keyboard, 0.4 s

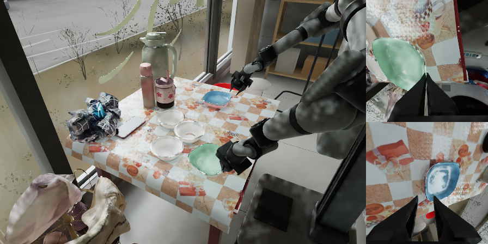R 266 579 1076, -33 93 15, -83 -36 43, 34. L 142 599 555, -23 94 26, 61 34 -72, 1. Camera 673, 0 58 81, 100 0 0

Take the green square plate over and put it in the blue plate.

R> d1 r14 s22 q12 L> d4 r10 w35 e11 x1
